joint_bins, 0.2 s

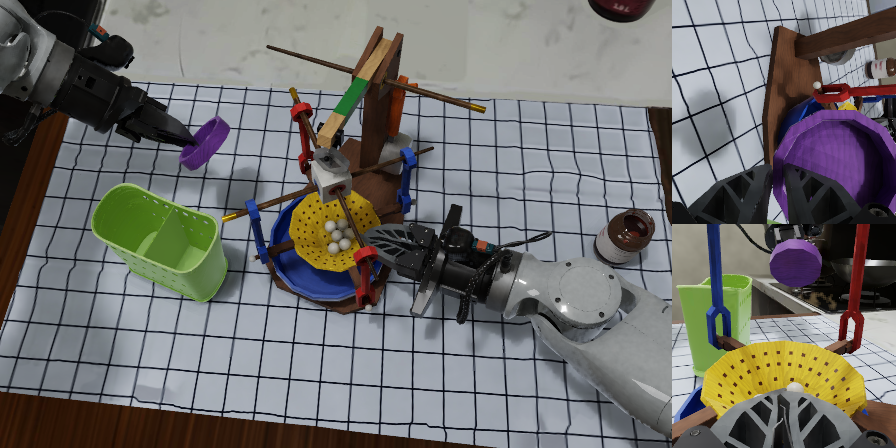R joints -64 -35 28 -95 49 -18 30, 396 -33 97, 32 93 -16, 95 -32 1, 0. L joints -11 -52 57 -49 -108 47 -71, 493 211 143, -5 -77 -64, -26 -61 75, 6. Camera 88 -12 806, 42 3 -91, 8 -100 0

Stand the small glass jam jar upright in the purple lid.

124 145 131 120 136 122 133 0 124 124 141 127 118 123 126 0
